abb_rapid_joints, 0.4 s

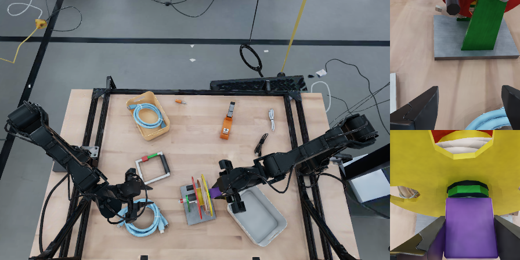R joints 20 87 49 -6 3 5, -127 -70 130, -18 69 -70, 97 24 -2, 34. L joints -44 75 29 -1 -37 -40, -138 168 106, 7 -81 -59, -98 -16 10, 48. Camera -301 6 1029, 42 0 -91, 1 -100 0
T_ROB_R: MoveAbsJ [20.0,87.4,49.0,-5.8,3.1,5.2], vmax, fine, tool0;
T_ROB_R: g_MoveTo 33.9;
T_ROB_L: MoveAbsJ [-43.9,75.2,29.1,-0.5,-37.2,-40.0], vmax, fine, tool0;
T_ROB_L: g_MoveTo 48.2;

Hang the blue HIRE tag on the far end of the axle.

T_ROB_R: g_MoveTo 22.1;
T_ROB_L: MoveAbsJ [-31.8,67.3,37.1,-43.9,-1.9,-53.2], vmax, fine, tool0;
T_ROB_L: g_MoveTo 48.5;
